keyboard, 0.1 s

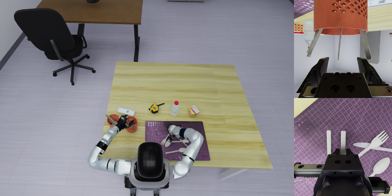R 213 1147 473, 17 97 19, 80 -2 -60, 8. L -106 1024 542, 57 31 76, -80 0 59, 55. Camera 1184, 1 82 57, 100 -1 0

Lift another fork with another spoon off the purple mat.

R> a8 f1 x8
